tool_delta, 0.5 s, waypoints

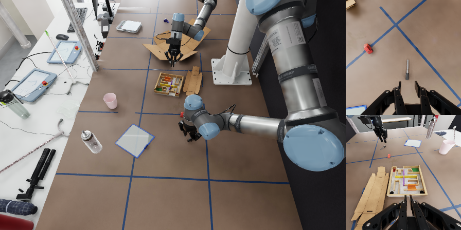R -7 927 1066, -13 81 -57, -97 0 22, 12. L 83 966 524, 1 100 0, 73 0 -68, 43. Camera 1020, 0 82 57, 100 1 0

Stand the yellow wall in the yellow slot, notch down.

R481499535500500500568 L500500500500500500499
